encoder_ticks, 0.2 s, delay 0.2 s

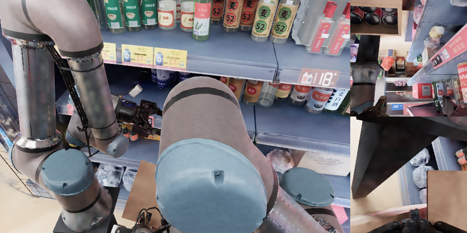R joints 183 -49 137 -190 -125 191, -5 138 -445, 56 20 -80, 82 -25 51, 0. L joints 64 -69 159 -229 -148 37, 250 75 -193, -1 -94 -34, 100 -1 0, 88. Camera -328 -6 373, 74 6 -67, 8 -100 0
4132,1490,3603,-115,624,4224,0,2776,1262,3859,-558,366,2471,88

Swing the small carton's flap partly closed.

4137,1403,3604,-6,617,4240,0,2776,1262,3859,-558,366,2471,87
